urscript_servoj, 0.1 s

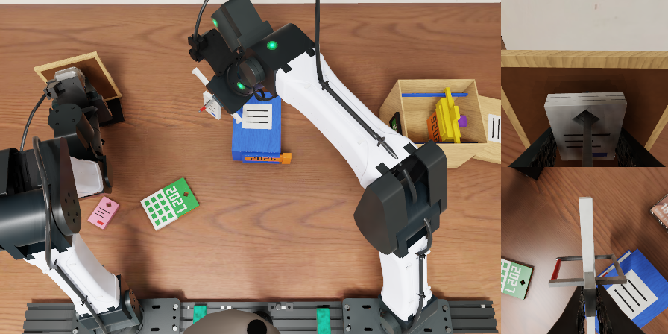R joints 36 119 113 -57 -12 -10, 397 74 194, 24 41 -88, 76 -64 -9, 8. L joints 12 111 35 64 -4 -2, 451 376 126, 93 30 -20, 31 -95 0, 39. Camera 3 20 883, 34 0 -94, 0 -100 0
servoj([0.6315, 2.0738, 1.9797, -0.9971, -0.2018, -0.1822]) # right
rq_move(234) # right
servoj([0.2159, 1.9308, 0.6171, 1.1211, -0.0707, -0.0275]) # left
rq_move(147) # left

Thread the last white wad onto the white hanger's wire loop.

rq_move(255) # right
servoj([0.2141, 1.9191, 0.5934, 1.1350, -0.0618, -0.0240]) # left
rq_move(255) # left
